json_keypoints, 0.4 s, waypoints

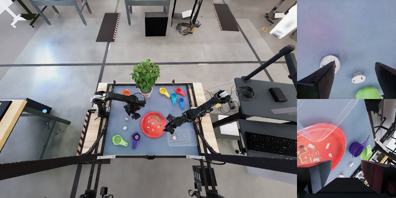R -155 -120 151, -26 71 -65, -63 38 67, 51. L -30 184 61, -41 16 -90, -70 -69 19, 48. Camera -301 19 1035, 43 0 -90, 0 -100 0
{"right": {"points": [-123.6, -205.7, 228.9, -132.3, -133.8, 126.9, -177.4, -106.6, 174.7]}, "left": {"points": [18.7, 164.3, 169.1, -54.0, 160.5, 67.8, -6.1, 207.5, 54.7]}}

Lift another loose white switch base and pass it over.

{"right": {"points": [-102.1, -188.5, 185.4, -113.4, -84.4, 116.8, -167.3, -83.7, 164.1]}, "left": {"points": [48.3, 183.5, 160.4, -27.2, 190.5, 61.2, 8.0, 249.7, 62.5]}}
